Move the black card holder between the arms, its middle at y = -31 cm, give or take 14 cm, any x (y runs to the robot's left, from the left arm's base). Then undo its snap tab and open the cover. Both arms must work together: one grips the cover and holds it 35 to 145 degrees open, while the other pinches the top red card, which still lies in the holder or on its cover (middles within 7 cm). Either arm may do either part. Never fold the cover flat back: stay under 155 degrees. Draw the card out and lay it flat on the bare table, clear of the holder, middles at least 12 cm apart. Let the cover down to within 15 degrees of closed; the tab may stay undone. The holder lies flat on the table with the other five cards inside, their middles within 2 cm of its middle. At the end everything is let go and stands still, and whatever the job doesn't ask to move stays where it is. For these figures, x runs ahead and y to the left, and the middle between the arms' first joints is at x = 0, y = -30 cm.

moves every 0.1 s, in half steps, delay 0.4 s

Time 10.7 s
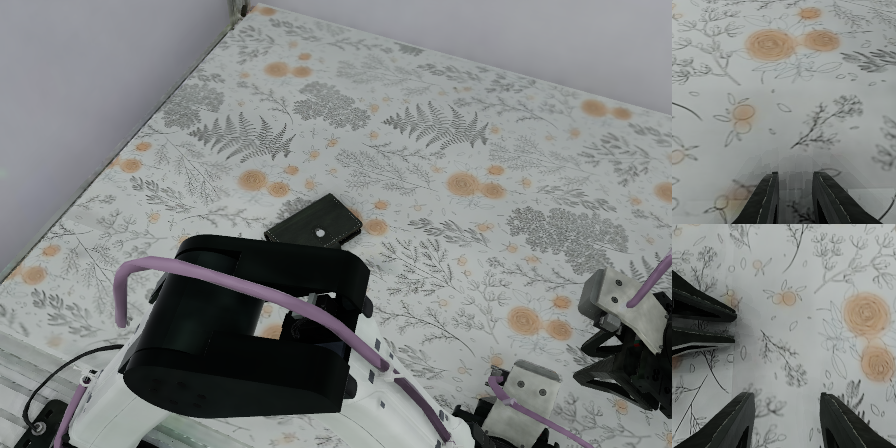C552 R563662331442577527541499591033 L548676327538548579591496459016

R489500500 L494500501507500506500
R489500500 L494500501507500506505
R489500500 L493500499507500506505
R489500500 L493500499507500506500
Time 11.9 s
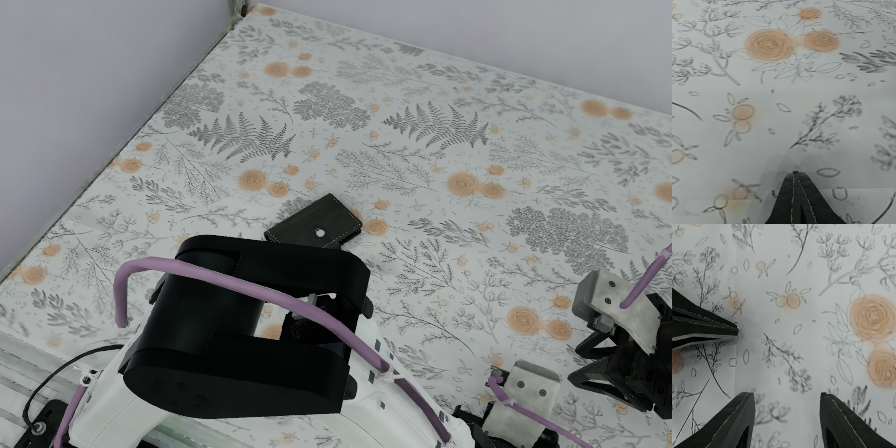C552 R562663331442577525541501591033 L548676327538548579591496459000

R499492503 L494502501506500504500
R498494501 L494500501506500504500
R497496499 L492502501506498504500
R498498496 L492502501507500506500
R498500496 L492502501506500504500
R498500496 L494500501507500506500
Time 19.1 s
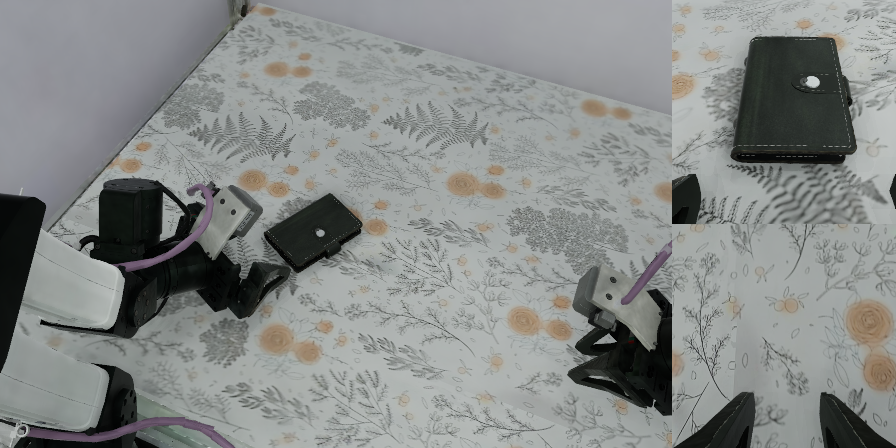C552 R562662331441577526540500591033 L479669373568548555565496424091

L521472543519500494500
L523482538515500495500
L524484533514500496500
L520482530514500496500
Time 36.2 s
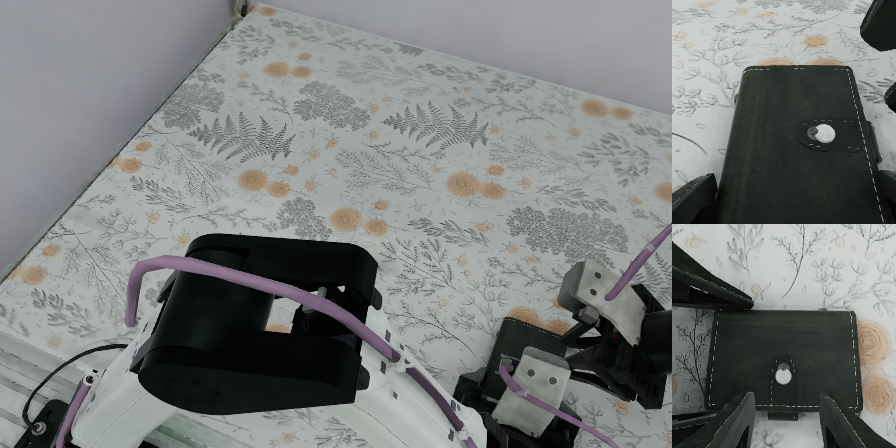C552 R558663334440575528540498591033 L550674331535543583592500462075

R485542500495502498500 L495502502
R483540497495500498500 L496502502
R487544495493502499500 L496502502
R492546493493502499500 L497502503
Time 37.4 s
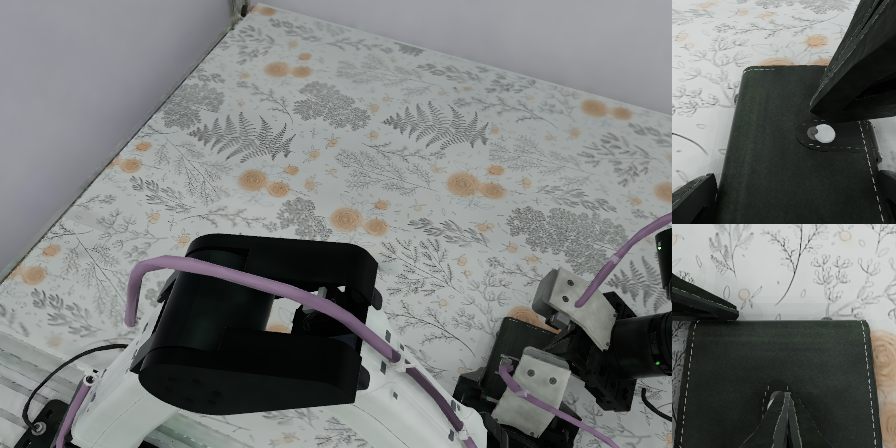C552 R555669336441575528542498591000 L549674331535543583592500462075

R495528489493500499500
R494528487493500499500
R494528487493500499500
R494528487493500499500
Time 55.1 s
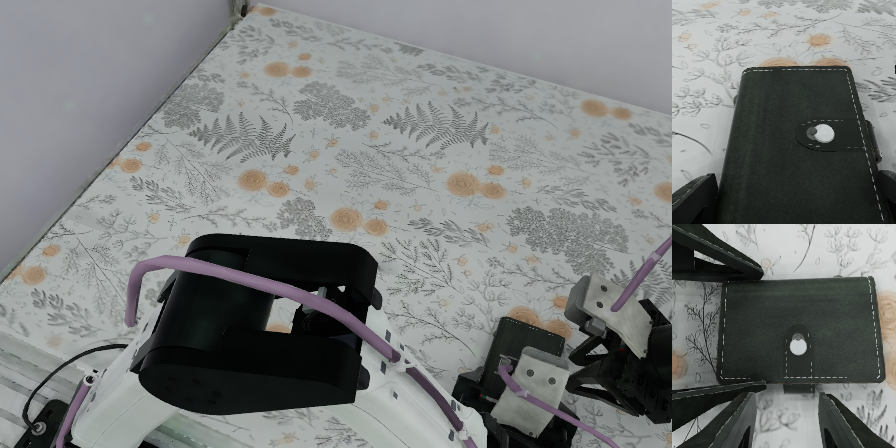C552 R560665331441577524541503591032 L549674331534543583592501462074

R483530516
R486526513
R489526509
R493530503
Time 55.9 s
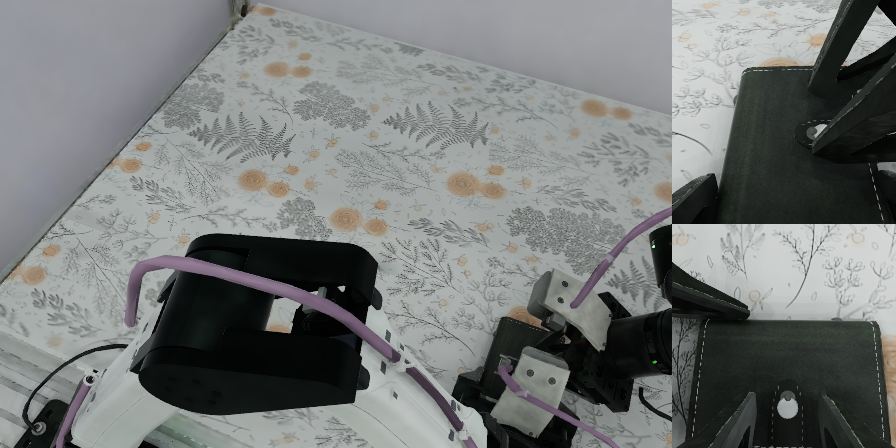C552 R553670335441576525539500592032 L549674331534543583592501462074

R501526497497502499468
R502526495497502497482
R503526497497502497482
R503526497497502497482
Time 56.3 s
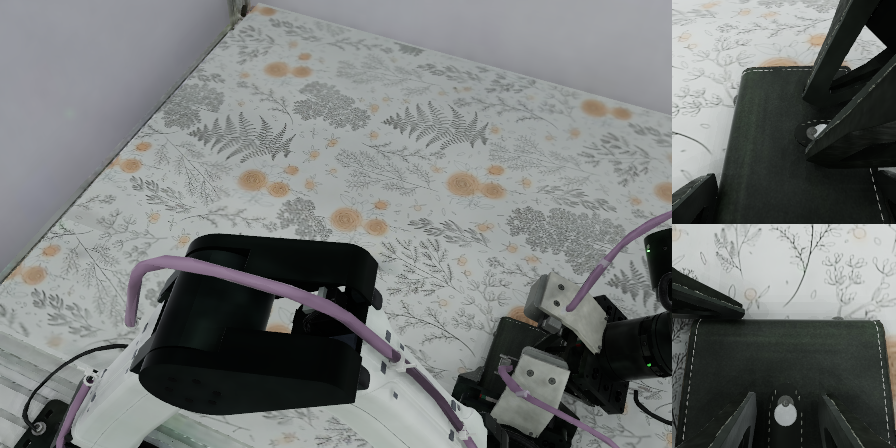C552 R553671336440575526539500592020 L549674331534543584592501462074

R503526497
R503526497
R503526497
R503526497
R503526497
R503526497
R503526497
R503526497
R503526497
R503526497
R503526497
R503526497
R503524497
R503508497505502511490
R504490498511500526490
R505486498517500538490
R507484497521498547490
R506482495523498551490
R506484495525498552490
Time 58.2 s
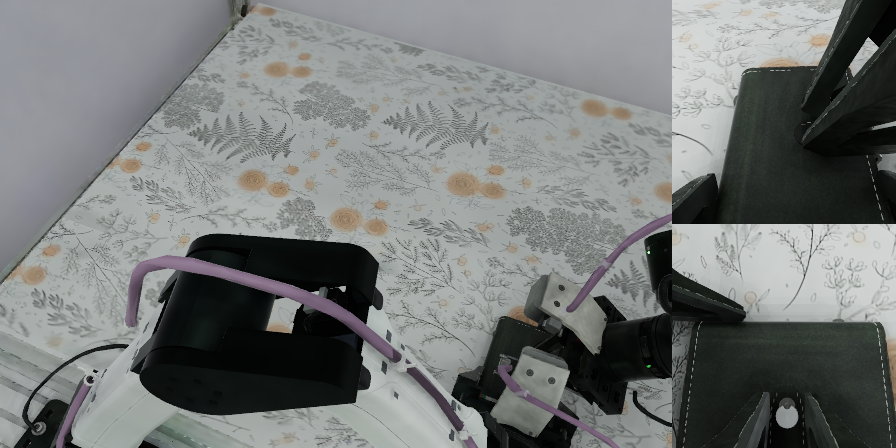C552 R553671336436571528540500592019 L549674331534543584592501462074

R508484494524498553490
R508486494524498553490
R505490496516498537490
R504494498510498522490
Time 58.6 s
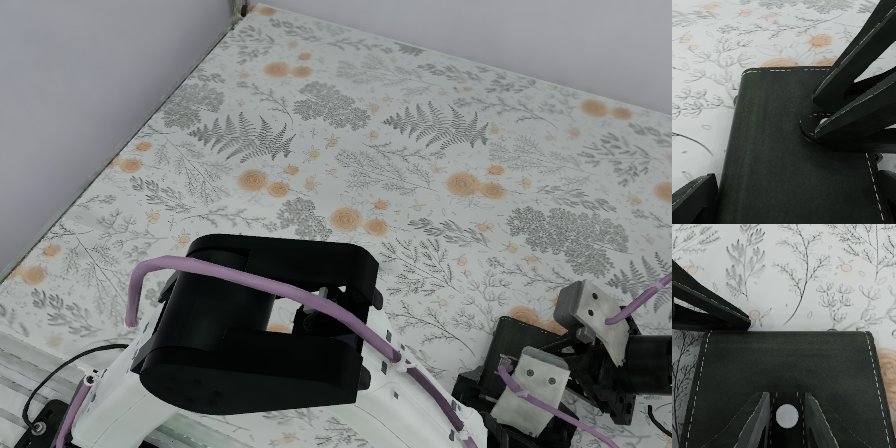C552 R554669335423553534540500592019 L549674331534543584592502462074

R503498501504500509490
hold
hold
hold
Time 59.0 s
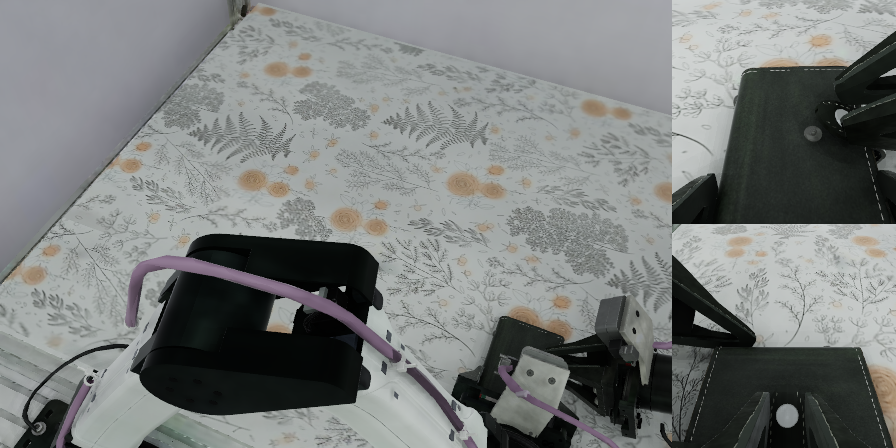C552 R556667334413532538540500592019 L549674331534543584593501462074

hold
hold
hold
hold
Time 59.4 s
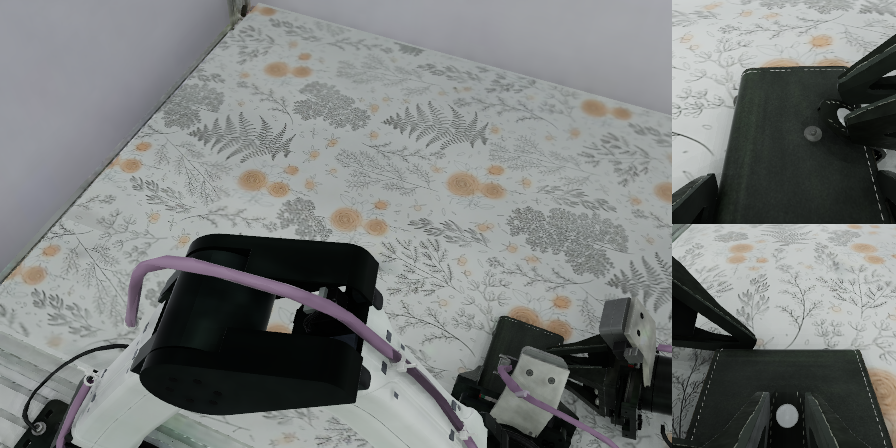C552 R556667334413531538540499592019 L549674331534543584593501462074

hold
hold
R507494497497502493509 L502500499497500499509
R514488492492502488500
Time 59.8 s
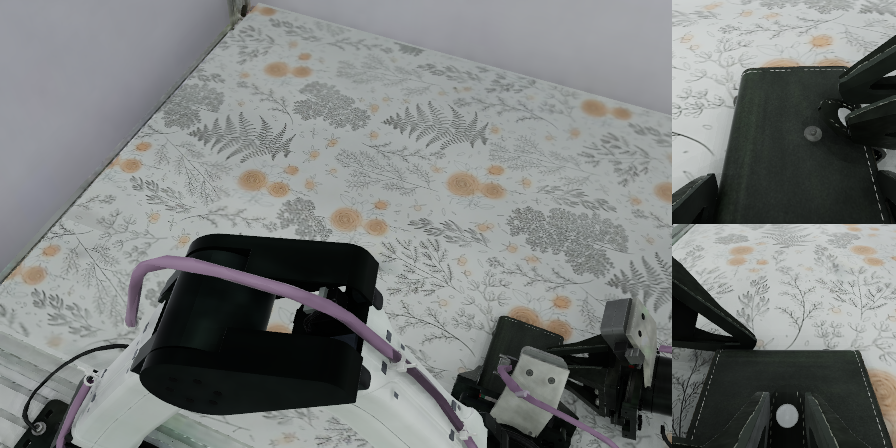C552 R556667334413530538540500592019 L549674331534543584593502462074

R521486488492502488500
R530482484493502490500
R533484481497500493509
R539486480
R543490479 L497500503
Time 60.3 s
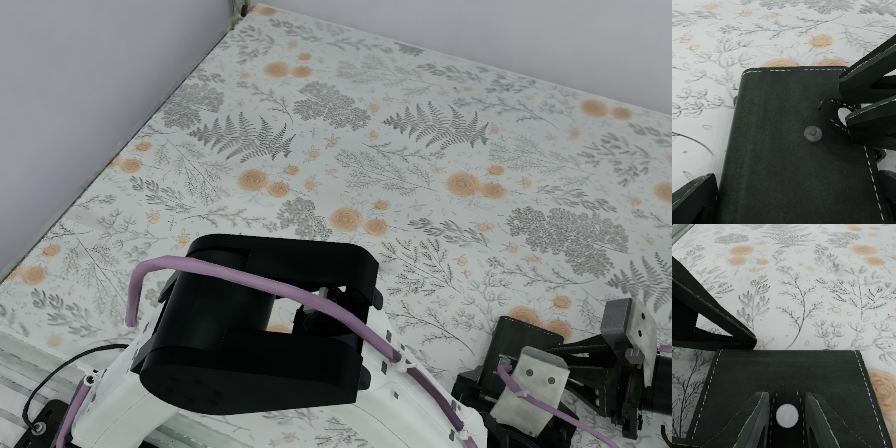C552 R556667334413532538540500592020 L549674331534543584593501462075

R543498479496502495500 L497500503
R539506480498502495500 L496500502
R535512484498502495500
R526512489498500495519 L496500502501500502517
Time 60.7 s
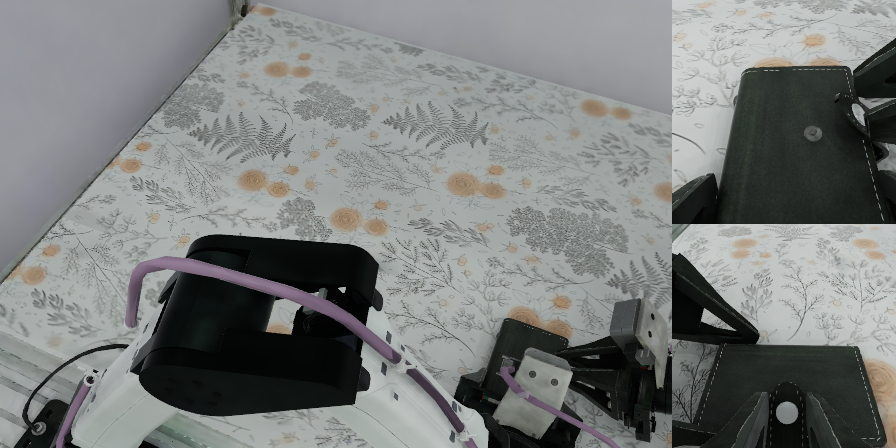C552 R559666332413533537539500592020 L550674331535543583592500461075

R515504493498498496519 L496500502501500502517
R506494499501496497513 L497498503502498499512
R506488504 L502492504
R504486505 L502490505505498496500
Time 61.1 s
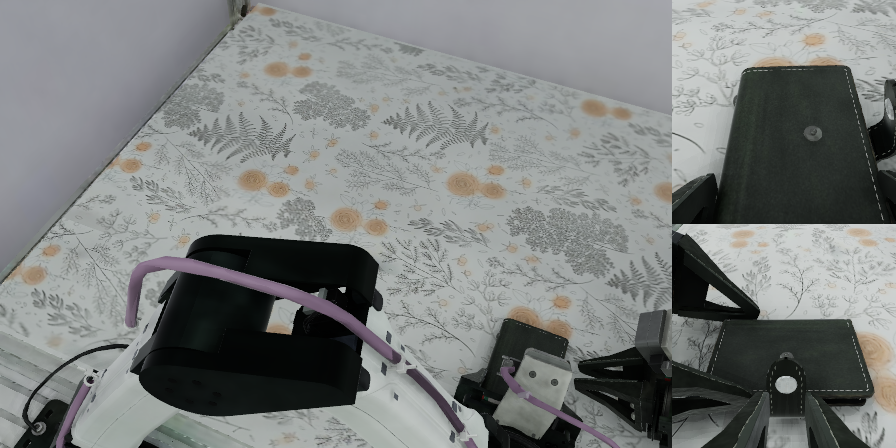C552 R565668330415535538541501591025 L549674330535544583592501461079

R503488503 L502490505504498494500
R511488500498500490500 L500482500504498494500
R517490499494500481500 L499472494506498493500
R512506501496500486500 L491454480506498493500
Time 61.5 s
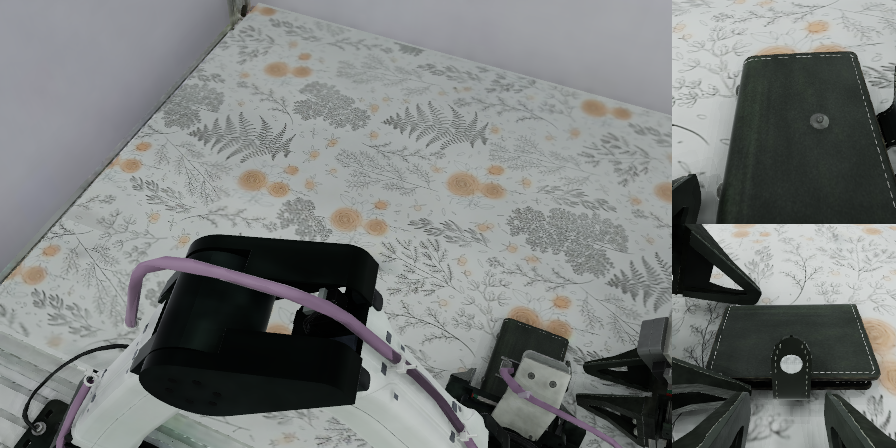C552 R565669329414536537540501591038 L549675330534546582592503460091

R503516507504498494500 L488436468506496493500
R490518511506498499500 L486424469491502484495
R482522514 L493416475477508473495
R482512508 L487412490465510465495
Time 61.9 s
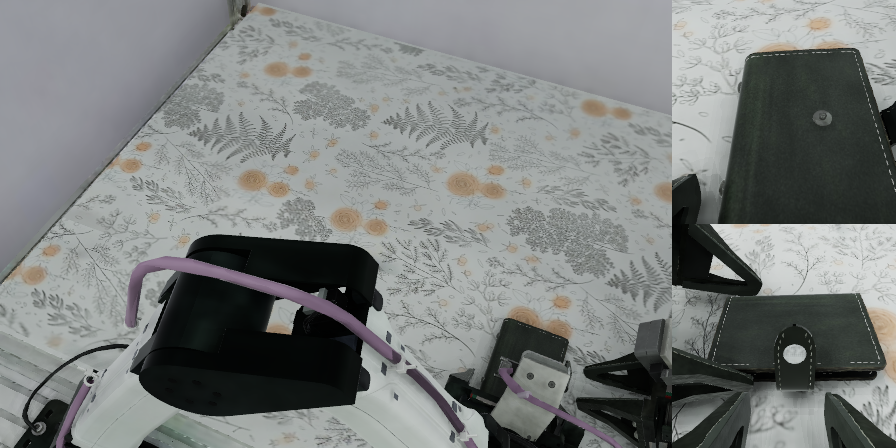C552 R566671329416541536541503591038 L547675330533547582592504461091

R484500503 L476416500458512464495
R492494501 L472430506455514463495
R495494498 L469442514453516464495
R493496494 L469452518453518464495
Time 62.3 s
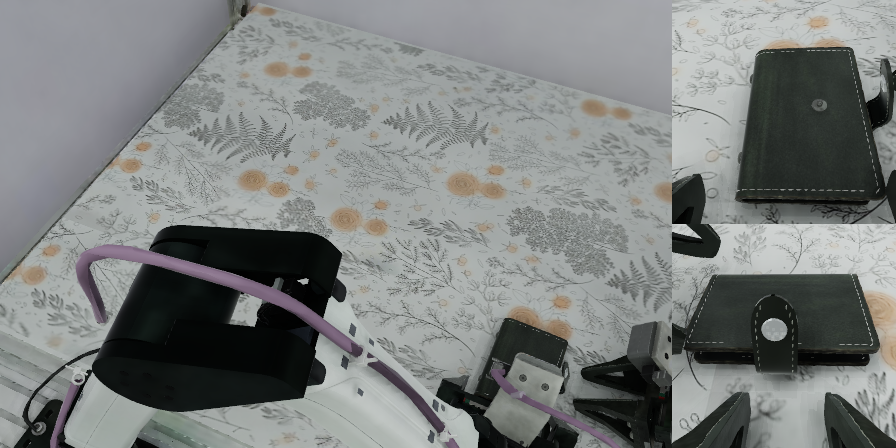C552 R565675330417541537541501591038 L543667325537553576591497458086

R492496493 L471456519453520464495
R494496492 L474462520455522463495
R494496492 L476466520454524461495
R493496490 L479472521454526461495
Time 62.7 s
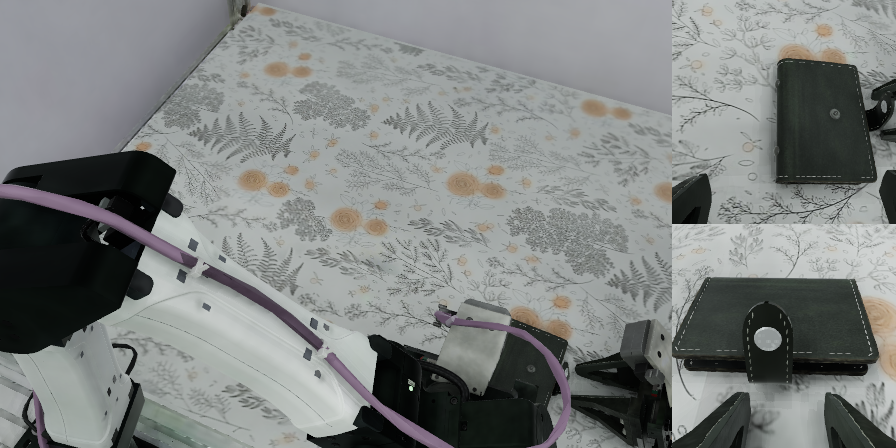C552 R565675331417540538541499591038 L533659329549565558587472459078

R494496492 L482474523454528461495
R493496490 L486476524456530460495
R491496491 L492480521461532461495
R493496490 L505478506473530464495
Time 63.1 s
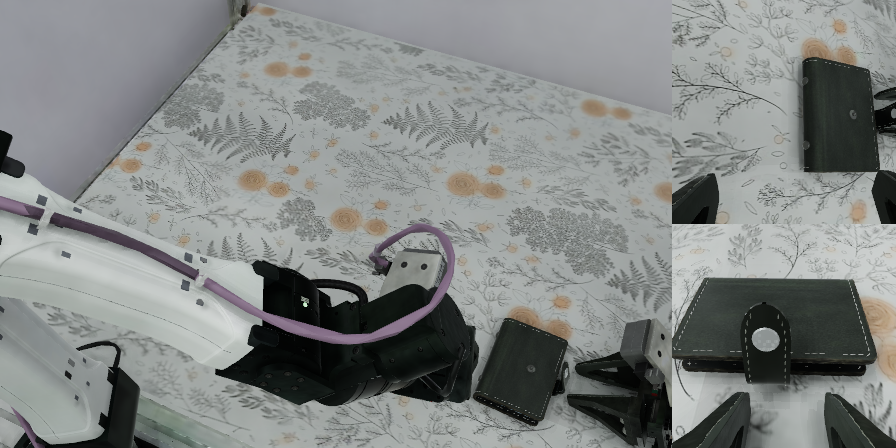C552 R565675332417540538542499591038 L525657335558570541581454464072

R493496490 L517482503478530466495
R494496492 L526482504483528466495
R494496492 L527484512485524467495
R494496492 L522490519490518472495
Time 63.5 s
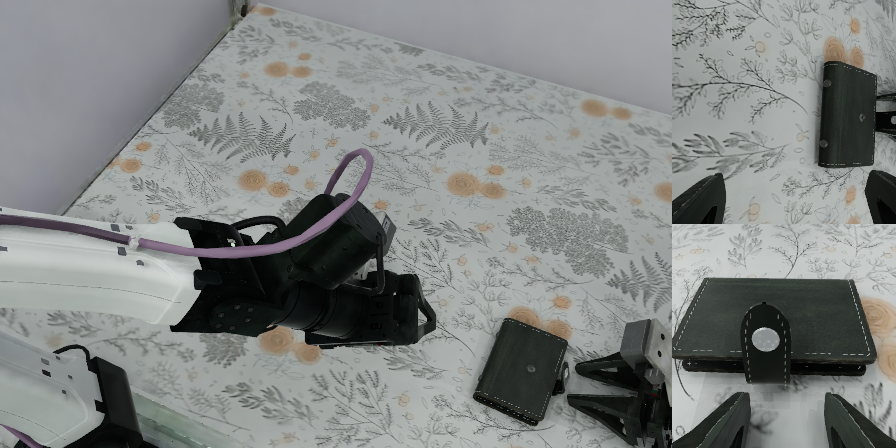C552 R565675332417540538542499591038 L517659342567571522574438476066

R494496492 L524486509498516475495
R494496492 L529482507503514477495
R494496492 L533484505508512479495
R492496493 L533490509510508483495
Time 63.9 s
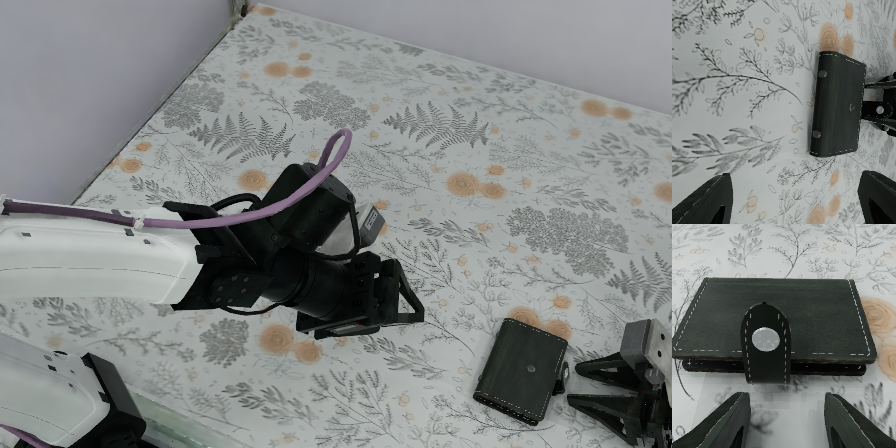C552 R565675332417540538542499591038 L517661343574567507567428481059

R493496494 L532492512511506484495
R496496495 L529490516511506484495
R498494496 L525486513511504486495
R498494496 L523482512511504486495
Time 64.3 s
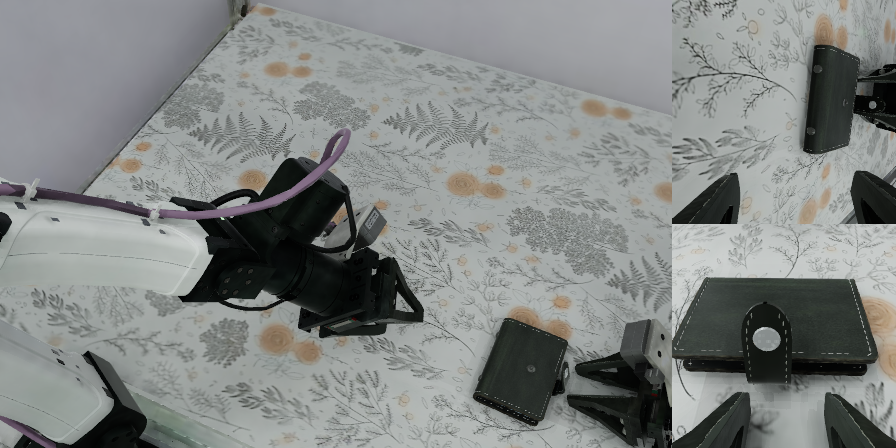C552 R565675331417540538541500591038 L519661343577564501563425482053

R499494498 L521478513513504485495
R499494498 L521478513511504486495
R499494498 L518478512511504486495
R499494498 L518480512512502488495
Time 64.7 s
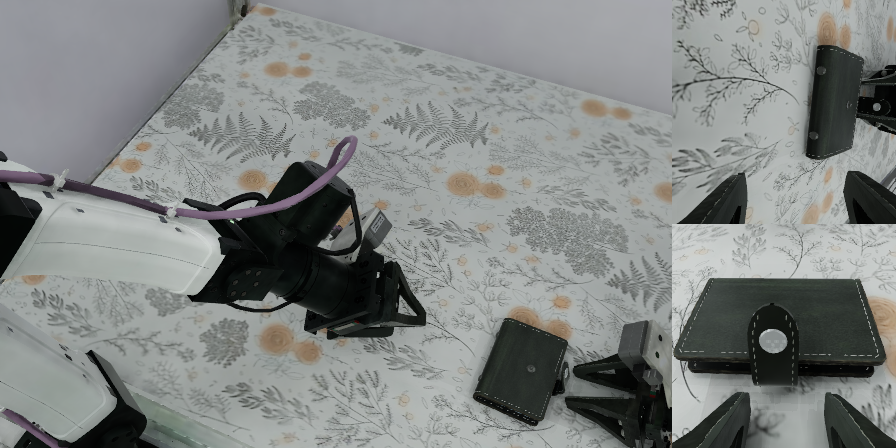C552 R564675331416540537541501591038 L520663343577564500563424482045

R499494498 L518480512512502488495
R499494498 L518480512512502488495
R499494498 L519480513512502488495
R500494500 L517480514512502488495
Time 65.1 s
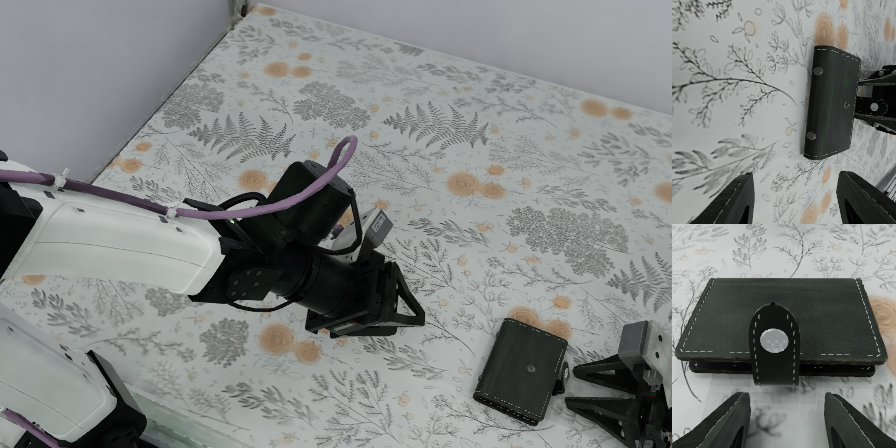C552 R564675331416540537541501591038 L520663343577563500562424481039

R500494500 L519480513512502488500
R501494502 L519480513512502488500
R501494502 L519480513512502488500
R501494502 L519480513512502488500
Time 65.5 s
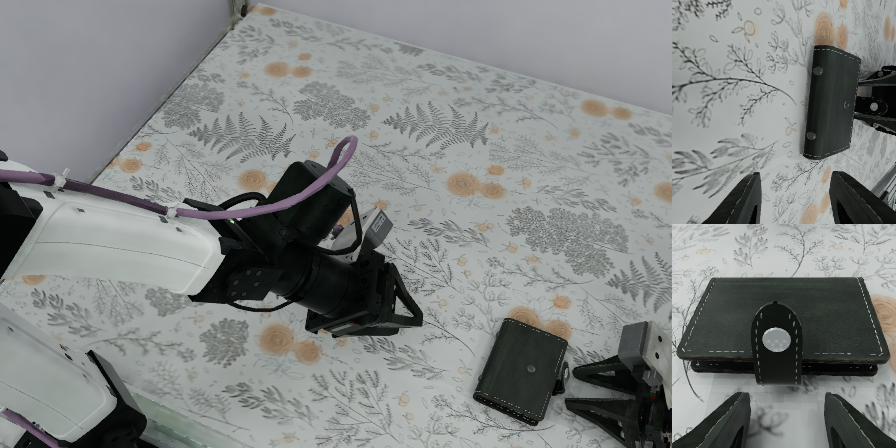C552 R564675330416541537541502591038 L520663343577563500562424481033

R499494503 L519480513512502488500
R501494502 L516482512512502488500
R501494502 L513484510511502491500
R501494502 L510488507507502492500
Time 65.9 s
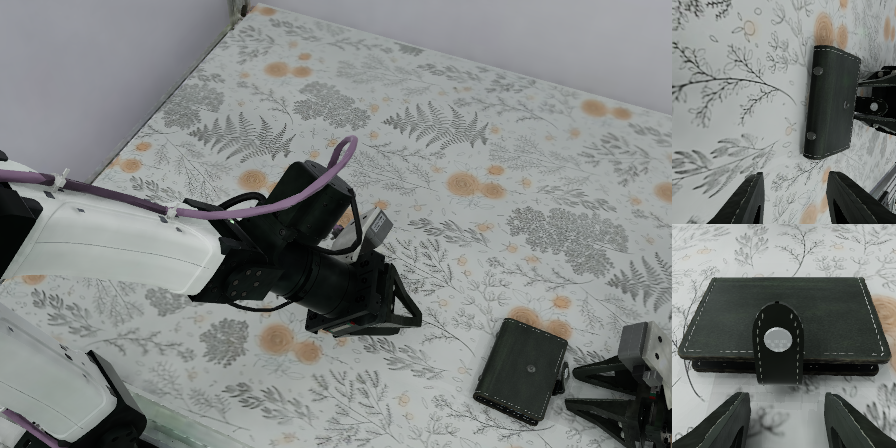C552 R564675330416541537541502591038 L520663343578563500562424481032

R499494503 L506492504505502496500
R501494502 L505494502
R501496502 L503496501
R499496503 L503496503
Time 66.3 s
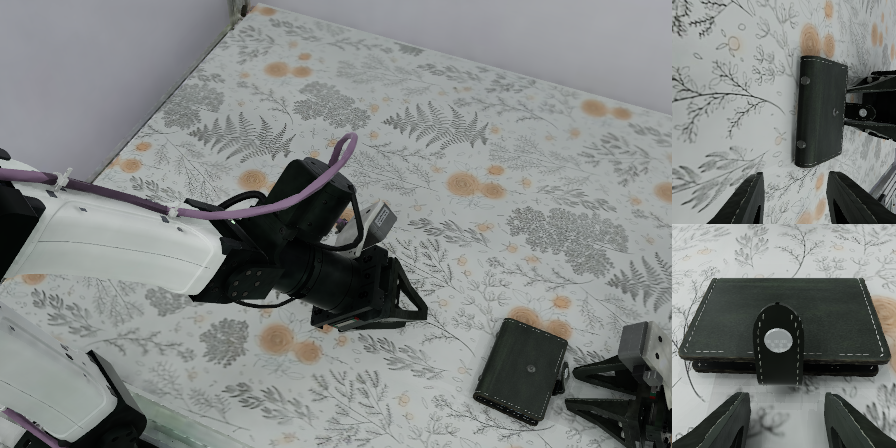C552 R564675330416541537541502591038 L522661345580560502559422478032

R501496502 L503496503
R501496502 L503496501
R499496503 L503494503
R499496503 L505494502
R501496502 L503494503
R499496503 L503494503
R499496503 L503494503
R499496503 L503494503
R502496504 L505494502
R502496504 L503494503
R500496504 L503496501
R500496504 L503496501
R500496504 L503496501
R500496504
R502496504
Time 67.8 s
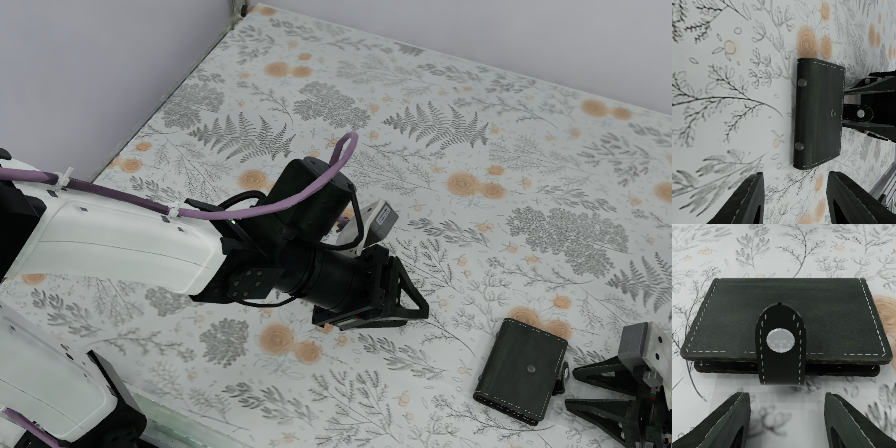C552 R564675330416541537541502591038 L522661345580560502559422477032

R502496504
R501496502
R500496504
R500496504
R499496503
R501496502
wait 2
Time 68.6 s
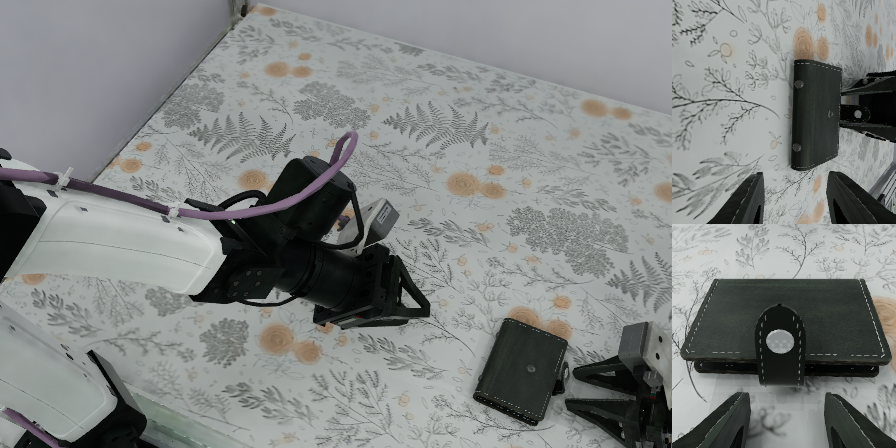C552 R564675330416541537541501591038 L522660345581559502558422477032

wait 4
R491500504502504499500
R480504505502508499500
R475504507502508499500
R476504515501508497500
R489502525501508497500
R495502522501506497500
R497492517502506505500
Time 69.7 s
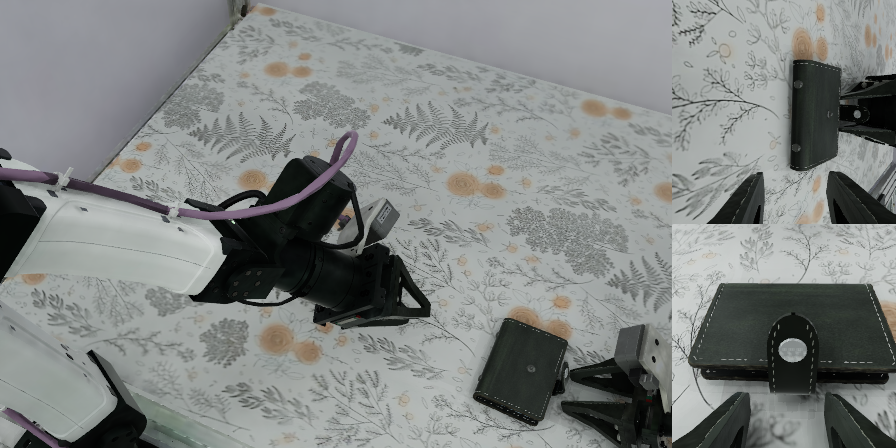C552 R560675329416540537541501591038 L523660345581559502558422477032

R496482515506504513500
R493472514508504518500
R488462512511502524500
R486456513512500527500
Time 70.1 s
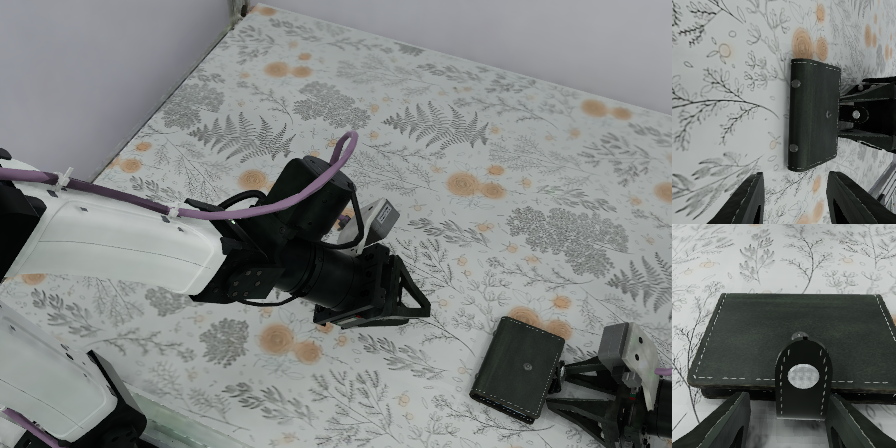C552 R559674331417539539543500590038 L523660345581559502558422477032

R485454511516500530500
R475448518508498512500
R465446520498498495500
R452452526488498477500
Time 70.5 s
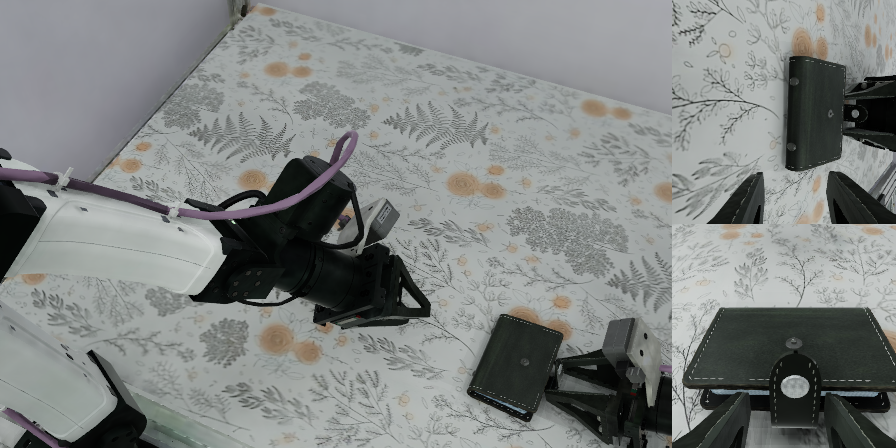C552 R558670332415530542545501589038 L523660345581559502558422477032

R452456539483502466500
R453484543477506458500
R454518538468510453500
R456540535465512450500
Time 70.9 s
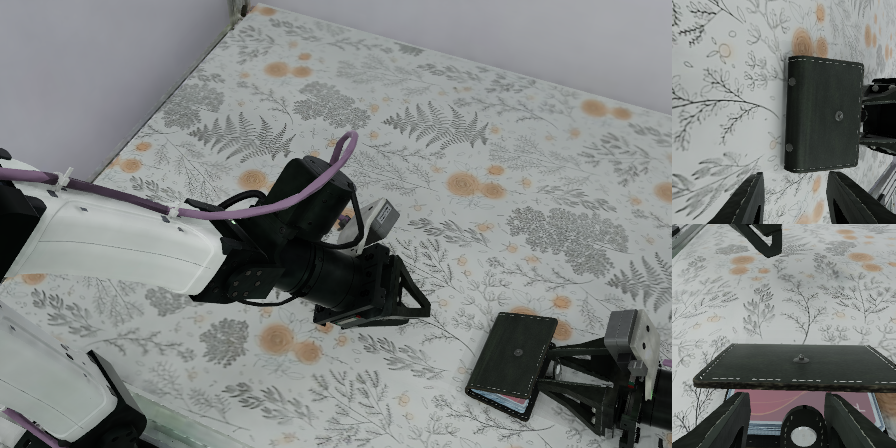C552 R552663333413528540541499591038 L523660345581559502558422477032

R460548533468512448500
R472550535472514451500
R479558531472514453500
R490560526476514465500
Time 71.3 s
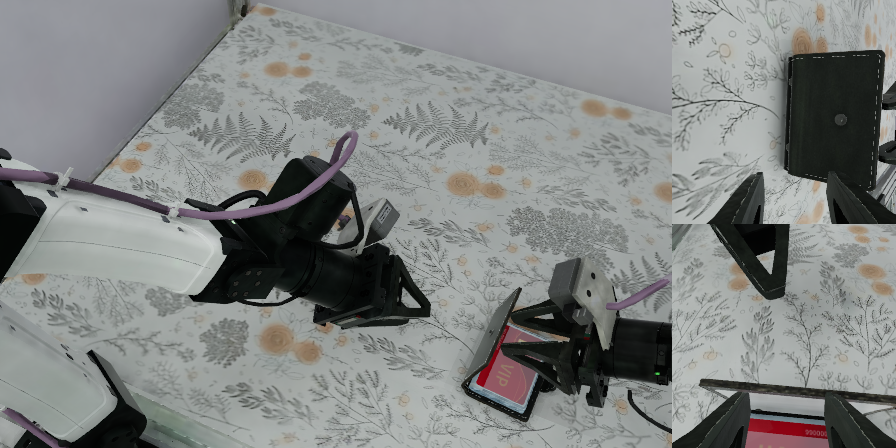C552 R540658338420549535539498592038 L523660345581559502558422477032

R495554522480514474500
R501544522486512482500
R500536524492510488500
R527516512493510484473
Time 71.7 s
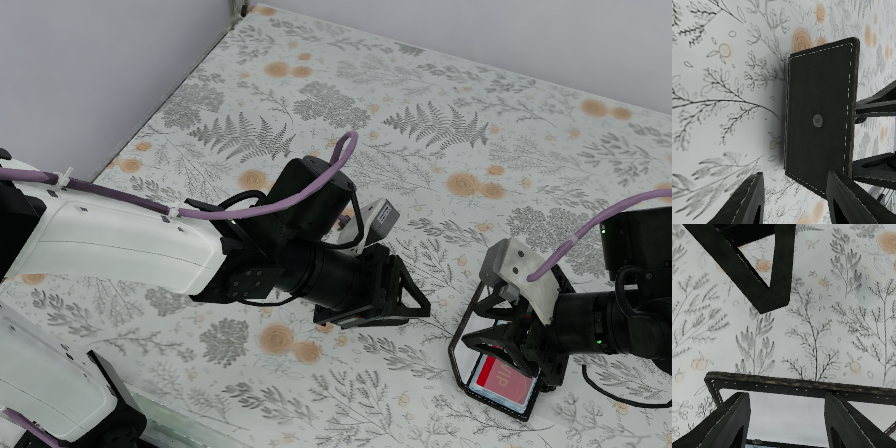C552 R534661341430564531539498592038 L523660345581559502558422477032

R554500498490508478473
R556494497490508478482
R571482492492506473488
R585476490493504466489
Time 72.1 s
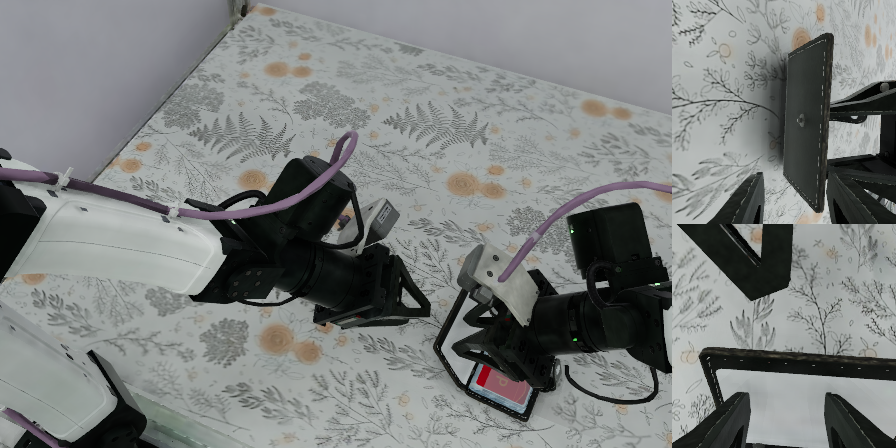C552 R534666341435570529541501591029 L523660345581559502558422477032

R575482491492504468500
R578494487491502465500
R579506480487502462500
R577512481489502465500
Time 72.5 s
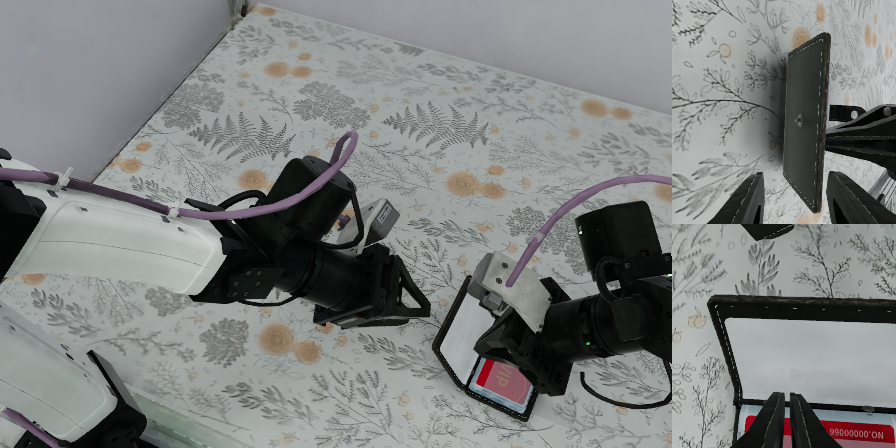C552 R541666337442578524542503591000 L523660345581559502558422477032

R575510486491502471500
R567504492497502479500
R563504494500502485500
R550502499501502488500
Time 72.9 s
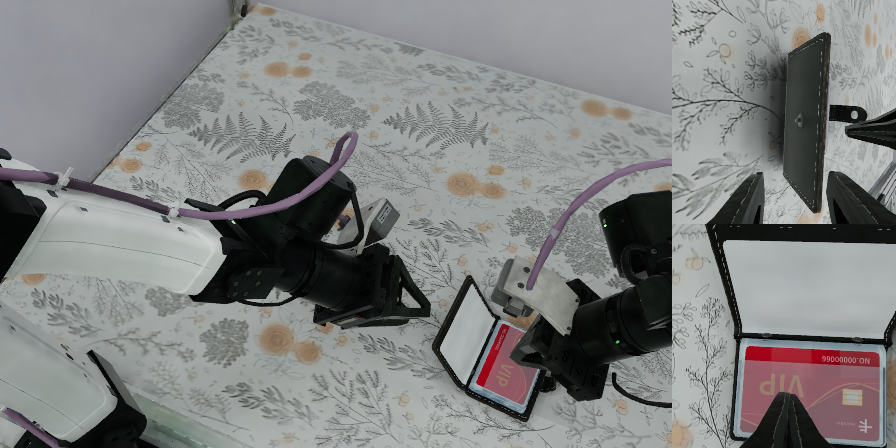C552 R551666332455587518542503591000 L523660345581559502558422477032

R528500503502502490500
R507502506500502491500
R500502509499502492500
R494500511499502494500
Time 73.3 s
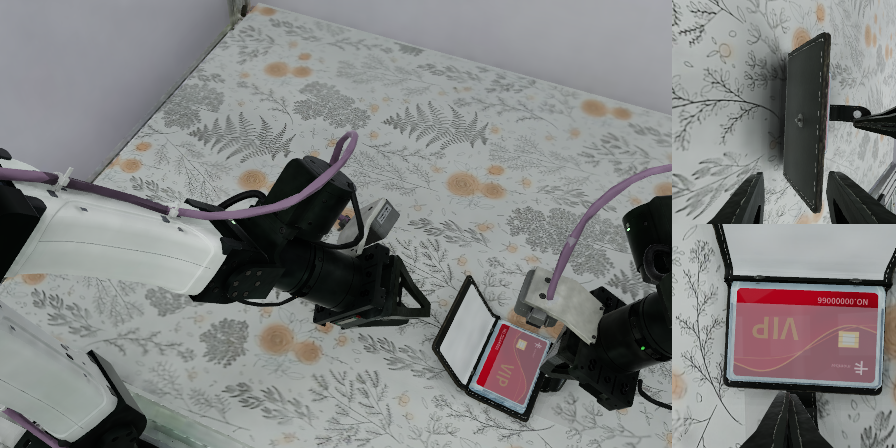C552 R557666332458589518543502590000 L522660345581559502558422477032

R491498515499502494500
R491496519499504494500
R491494524499506494500
R493496523499506494500
